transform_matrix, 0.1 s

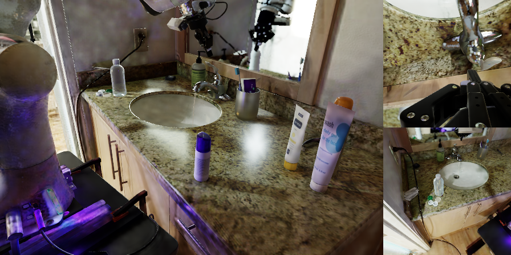R 720 98 199, 37 -18 -91, 44 90 0, 0. Camera -98 -572 379, 66 61 -44, 69 -73 1
matrix: -0.817 0.440 0.372 0.720 0.401 0.898 -0.181 0.098 -0.414 0.001 -0.910 0.199; gripper: 0.000

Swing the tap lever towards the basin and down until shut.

matrix: -0.816 0.442 0.373 0.756 0.403 0.897 -0.182 0.119 -0.415 0.002 -0.910 0.177
